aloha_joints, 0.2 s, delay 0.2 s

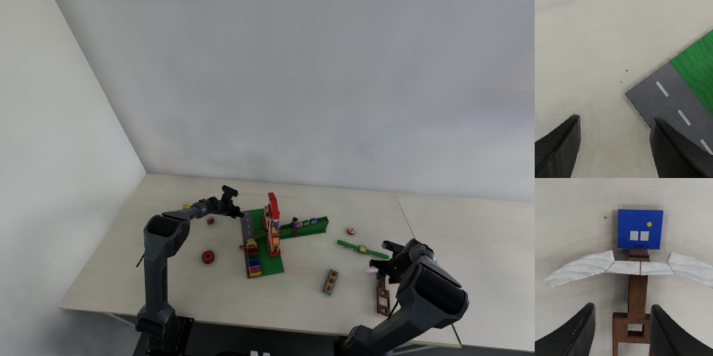R joints -35 103 -54 2 49 -23, 241 -458 65, -2 3 -100, -25 -97 -2, 38. L joints -8 123 -74 -37 18 43, 487 185 56, 49 -22 -84, -39 -92 1, 50. Camera -93 -7 906, 69 4 -72, 10 -99 3
[-0.146, 2.144, -1.300, -0.638, 0.316, 0.742, 0.50, -0.603, 1.792, -0.949, 0.032, 0.850, -0.398, 0.38]

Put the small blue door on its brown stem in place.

[-0.267, 2.163, -1.185, -0.858, -0.050, 0.598, 0.51, -0.626, 1.825, -0.909, 0.020, 0.747, -0.432, 0.38]
